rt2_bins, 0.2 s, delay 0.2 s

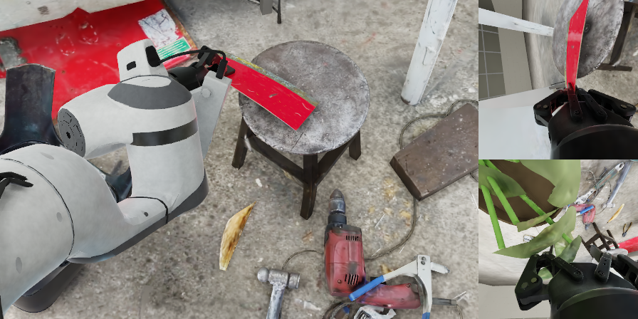R 346 -355 396, 47 3 -88, -1 100 3, 88. L 655 125 309, 75 -41 -52, -49 19 -85, 6. Camera 124 -22 1102, 42 10 -90, 23 -97 0

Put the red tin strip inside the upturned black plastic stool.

0 128 128 128 128 128 128 0 128 129 133 127 127 128 254
